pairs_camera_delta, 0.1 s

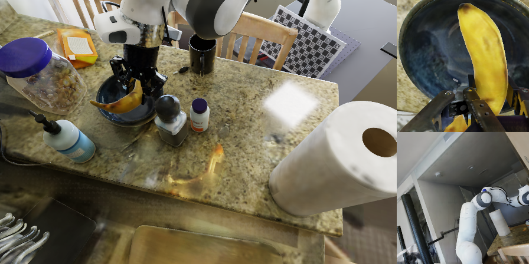R -163 -94 569, -28 62 73, 92 39 2, 39. Camera 545, 0 -45 -89

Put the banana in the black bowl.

position x=-6 y=+8 z=+6 rotation rx=-1.2 ry=-1.0 rz=+0.5 grip=-1
